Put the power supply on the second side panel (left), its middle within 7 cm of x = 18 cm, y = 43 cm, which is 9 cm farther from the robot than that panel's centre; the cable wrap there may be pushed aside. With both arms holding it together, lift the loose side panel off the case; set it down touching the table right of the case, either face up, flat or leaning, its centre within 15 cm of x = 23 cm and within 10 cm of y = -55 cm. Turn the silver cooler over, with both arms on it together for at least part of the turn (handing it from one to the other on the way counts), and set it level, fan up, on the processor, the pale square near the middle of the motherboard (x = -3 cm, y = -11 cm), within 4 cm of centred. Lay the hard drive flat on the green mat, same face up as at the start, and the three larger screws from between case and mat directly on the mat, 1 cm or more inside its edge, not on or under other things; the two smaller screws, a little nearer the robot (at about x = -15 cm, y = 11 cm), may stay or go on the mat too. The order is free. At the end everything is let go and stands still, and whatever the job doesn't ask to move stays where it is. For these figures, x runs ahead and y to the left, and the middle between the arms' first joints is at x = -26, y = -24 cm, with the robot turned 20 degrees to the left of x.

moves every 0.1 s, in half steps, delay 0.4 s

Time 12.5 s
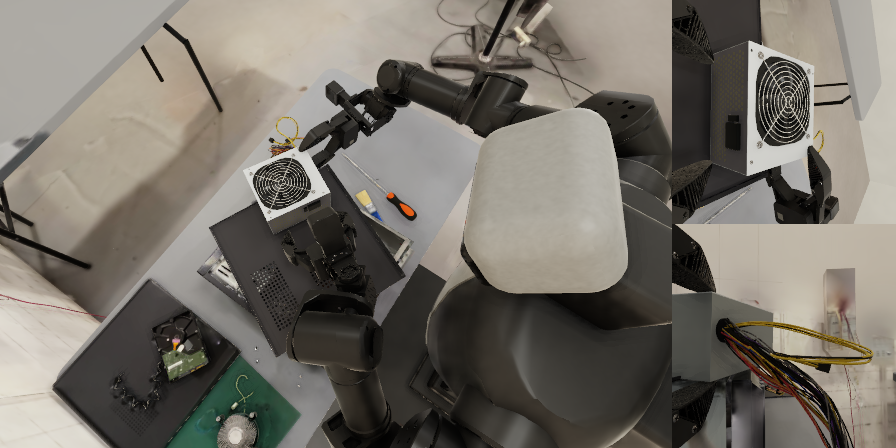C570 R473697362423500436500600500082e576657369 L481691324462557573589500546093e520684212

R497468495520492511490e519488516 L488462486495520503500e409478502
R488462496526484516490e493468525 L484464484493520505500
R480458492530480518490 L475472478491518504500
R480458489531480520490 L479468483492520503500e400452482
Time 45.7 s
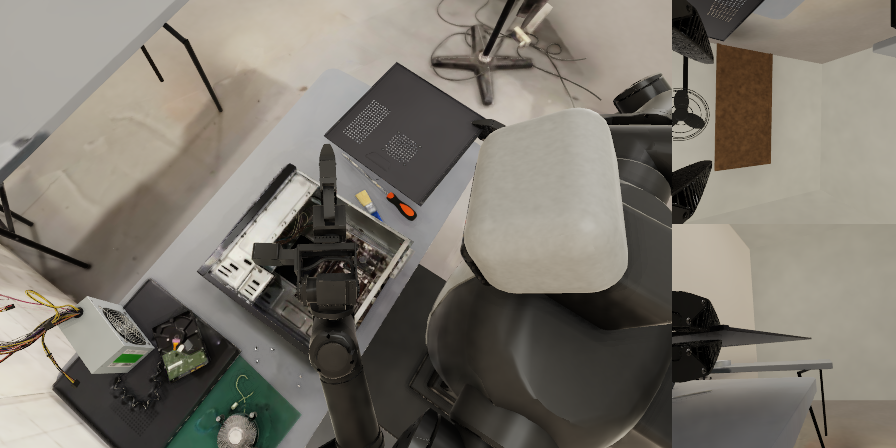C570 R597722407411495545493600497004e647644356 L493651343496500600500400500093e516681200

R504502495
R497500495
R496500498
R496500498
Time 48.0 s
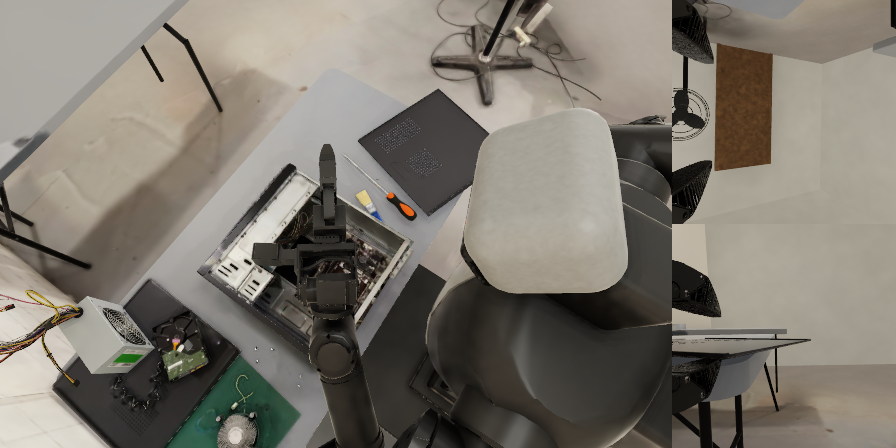C570 R618740400422509562507600494046e649654342 L493651343496500600500400500093e516681200

hold
hold
hold
hold
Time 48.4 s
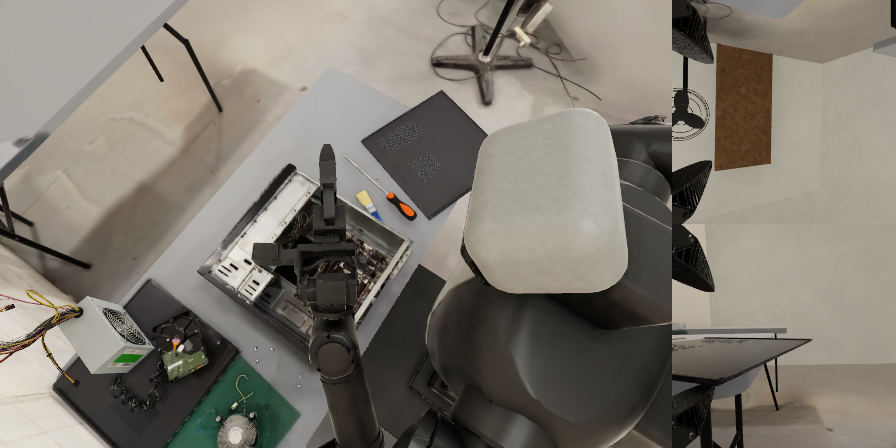C570 R618740400422509562507600494090e649654342 L493651343496500600500400500093e516681200

R507500493
R517498486
R524498479
R526500477
R526500477
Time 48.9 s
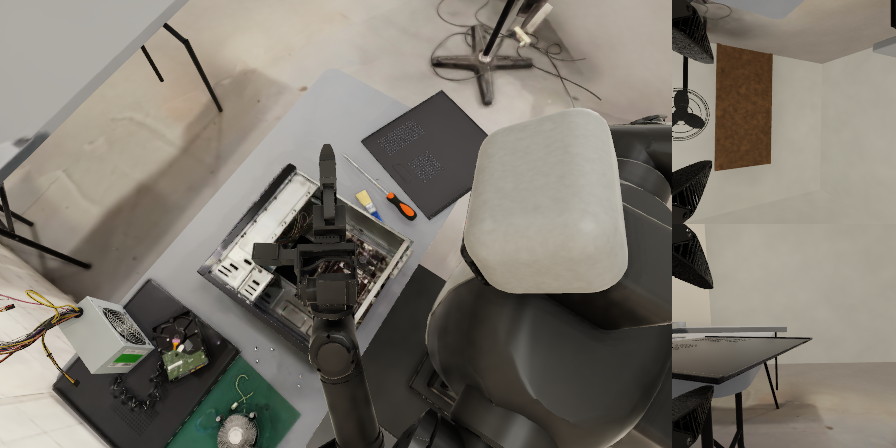C570 R618740400422510562508600494092e649654342 L493651343496500600500400500093e516681200

R526500477
R516502484e504508481
R526476477e529472485
R542444473
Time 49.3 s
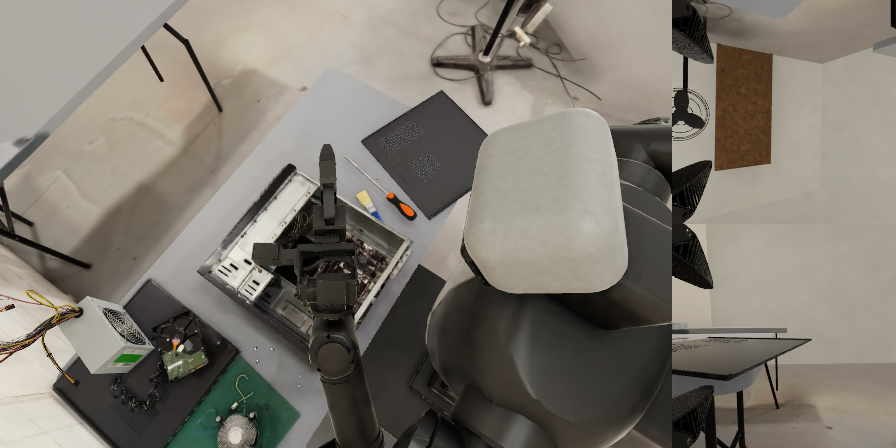C570 R623739397422509562507600494092e650654341 L493651343496500600500400500093e516681200

R498436458
R441438451
R411434445
R415436444
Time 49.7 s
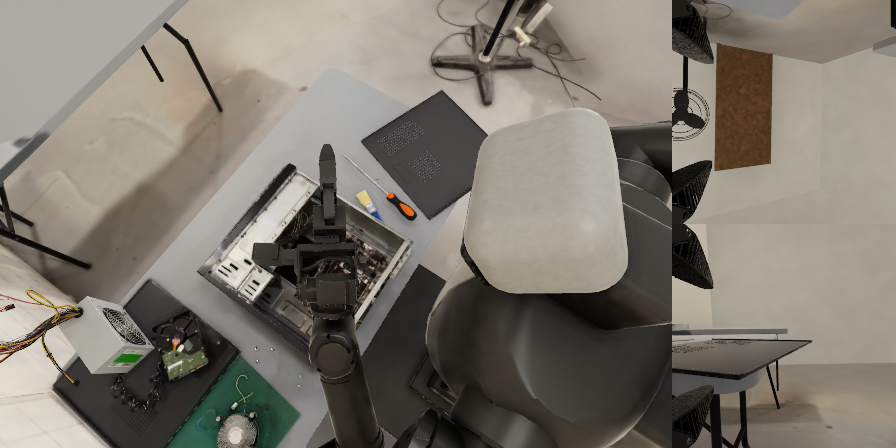C570 R627736393422509562507600494092e653651339 L493651343496500600500400500093e516681200

R414436445e519434504
R415436447e516444499
R451458471
R485484489
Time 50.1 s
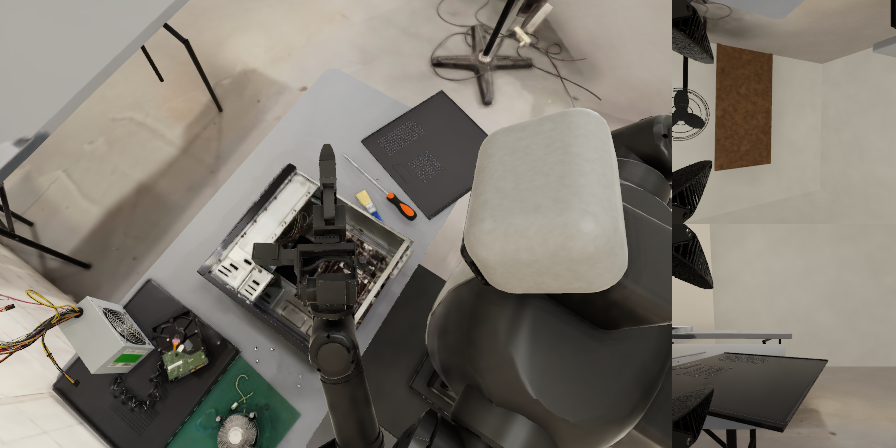C570 R617724384422510562509600495092e661632342 L493651343496500600500400500093e516681200

R500498500
hold
hold
hold
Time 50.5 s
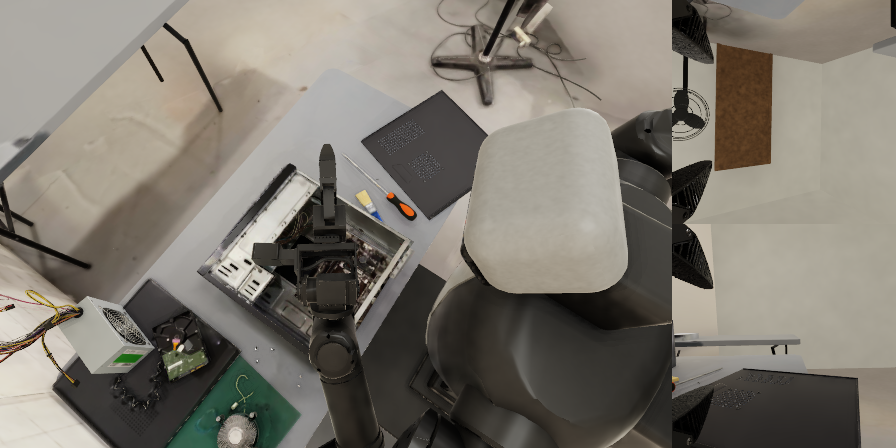C570 R604714376422510562508600494092e664623342 L493651343496500600500400500093e516681200

L492516491494500499500e496496491
L467560467477498499500e484486467
L434610429456496496500e470470436
L413636388441494495500e459452412
L406636353433494495500e451436400
L411616333429496496500e448422400
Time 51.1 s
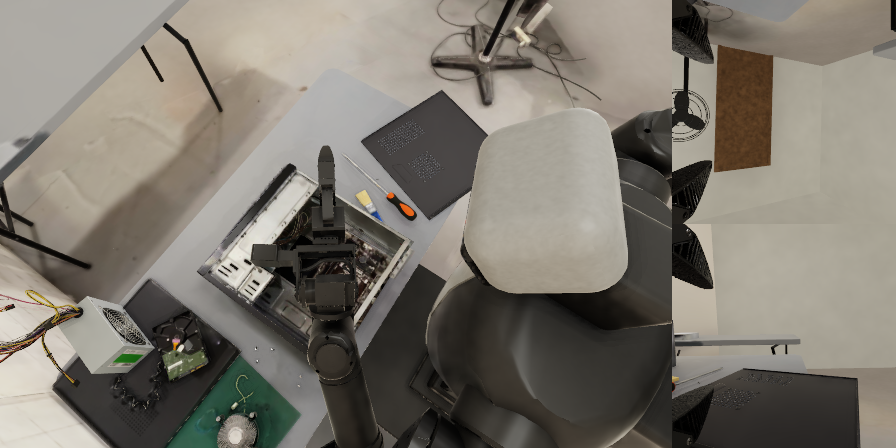C570 R604714376422510562508600494092e664623342 L491654341496504600499400504093e515680198

L423584329433498498500e447414413
L440548347442502501500e453414428
L459526378454502500500e462428448
L475508425472502502500e477454470
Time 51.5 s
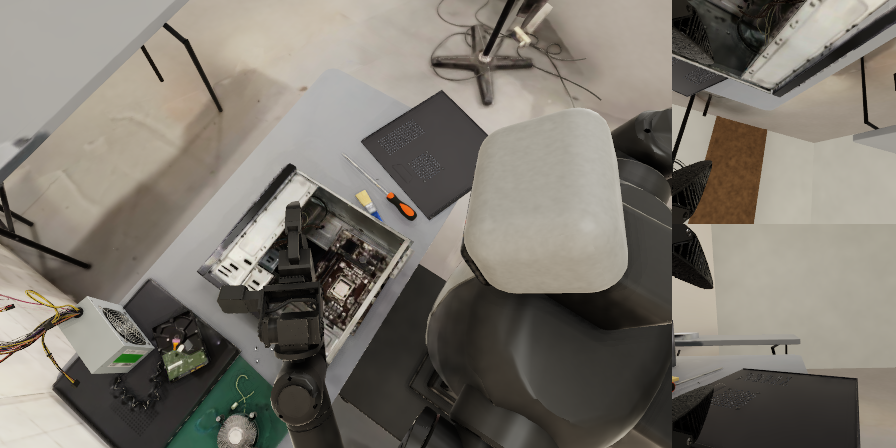C570 R604714376422510562508600494092e664623343 L476681317495545589492411545093e508670182

L491500470489502502500e491480487
L500498493
hold
hold
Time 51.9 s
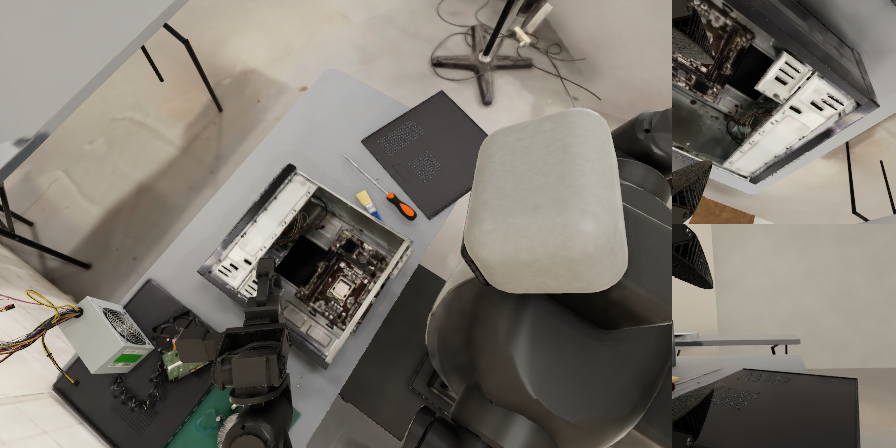C570 R604714376422510562508600494092e664623343 L466691290497575566491434574093e499656169

hold
L494514487496500501500e499498498
L470550453483498500500e499490491
L441598400467496501500e499478484
L420628349454494500500e498468477
L418640304446494499500e498460472
